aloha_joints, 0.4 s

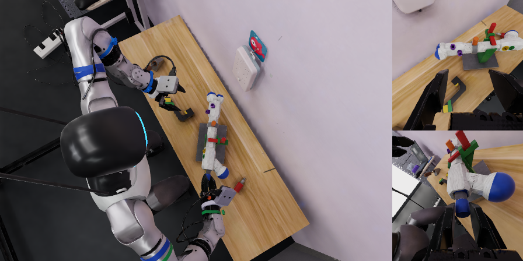R joints -29 -59 71 14 78 -6 46, 217 -73 109, 19 92 -34, 70 -37 -61, 20. L joints 13 114 -39 -42 -74 -23 10, 203 182 210, 68 -37 -63, -49 -87 -1, 60. Camera 148 -161 1067, 8 26 -96, 95 -30 0
[0.223, 1.981, -0.682, -0.727, -1.285, -0.394, 0.167, 0.76, -0.512, -1.030, 1.237, 0.251, 1.367, -0.112, 0.799, 0.26]

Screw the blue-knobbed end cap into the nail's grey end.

[0.223, 1.981, -0.682, -0.727, -1.285, -0.394, 0.167, 0.75, -0.727, -0.775, 1.308, 0.844, 1.656, 0.561, 1.318, 0.00]
